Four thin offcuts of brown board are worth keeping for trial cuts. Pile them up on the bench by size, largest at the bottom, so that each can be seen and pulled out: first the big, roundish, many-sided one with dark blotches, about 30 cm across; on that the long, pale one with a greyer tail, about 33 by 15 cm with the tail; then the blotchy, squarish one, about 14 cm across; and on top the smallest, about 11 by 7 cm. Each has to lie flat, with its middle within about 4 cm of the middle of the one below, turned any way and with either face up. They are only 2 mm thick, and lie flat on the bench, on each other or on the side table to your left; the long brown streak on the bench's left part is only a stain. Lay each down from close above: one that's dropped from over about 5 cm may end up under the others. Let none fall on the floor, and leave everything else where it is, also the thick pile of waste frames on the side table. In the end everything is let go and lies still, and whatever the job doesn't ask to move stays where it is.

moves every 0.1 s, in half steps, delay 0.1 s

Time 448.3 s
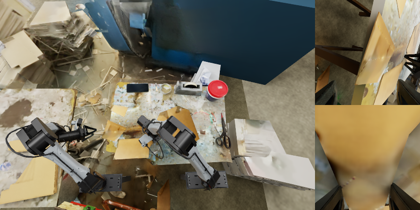C567 R497766310503600502438500578048 L400757314575558531554419522065

R500504500500500500460
R500480500
R500456500
R500432500
R502410500
R501388504
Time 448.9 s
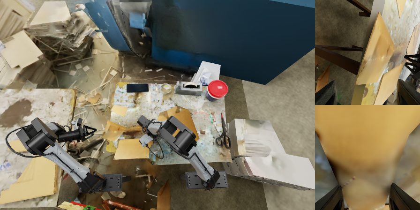C567 R498765310505600501438502578048 L400757314575558531554419522065

R502378511503500505490
R512382514
R522390516
R532396517
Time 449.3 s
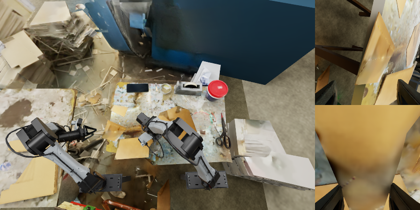C567 R497753310504600502438501579048 L400757314575558531554419522065

R537396522
R525414518
R514432512504494503490
R503448509504494503490
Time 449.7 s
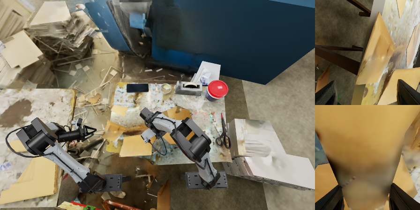C567 R503745312505600501440502580048 L400757314575558531554419522065

R501454508503494505490
R498454510505496505490
R496454512505496505490
R494458511505496505490
